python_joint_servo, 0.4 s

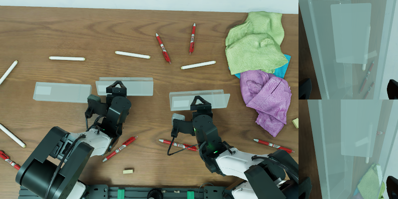R joints 32 87 12 39 24 -77, 302 -146 58, 85 4 -53, 53 9 85, 82. L joints -30 96 23 36 -24 -104, 352 138 63, 85 1 -53, 53 -4 85, 82. Camera 37 40 930, 32 -2 -95, 1 -100 2
right.servo_j([0.553, 1.519, 0.207, 0.683, 0.415, -1.349])
right.gripper.move(0.082)
left.servo_j([-0.518, 1.676, 0.410, 0.628, -0.426, -1.815])
left.gripper.move(0.082)

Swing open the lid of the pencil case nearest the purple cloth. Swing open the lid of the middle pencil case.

right.servo_j([0.429, 1.463, 0.744, -0.271, 0.188, -1.283])
left.servo_j([-0.412, 1.644, 0.935, -0.290, -0.182, -1.901])
